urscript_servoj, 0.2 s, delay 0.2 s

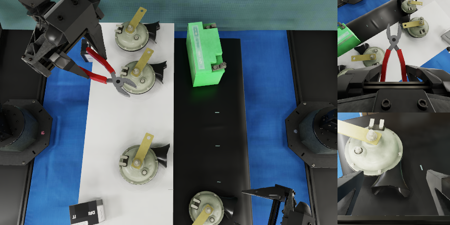R joints 66 -1 38 -68 69 121, -208 -176 165, 29 82 -50, 95 -32 2, 67. L joints 30 -17 3 -29 90 60, 67 146 349, -31 -41 -86, -83 55 4, 47. Camera -166 -4 811, 28 0 -96, 1 -100 0
servoj([1.1584, -0.0089, 0.6696, -1.1784, 1.1969, 2.1045]) # right
rq_move(3) # right
servoj([0.5271, -0.2898, 0.0581, -0.4989, 1.5748, 1.0420]) # left
rq_move(79) # left

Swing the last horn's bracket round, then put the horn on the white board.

servoj([1.1509, 0.1081, 0.7160, -1.2524, 1.1279, 2.2835]) # right
rq_move(0) # right
rq_move(91) # left
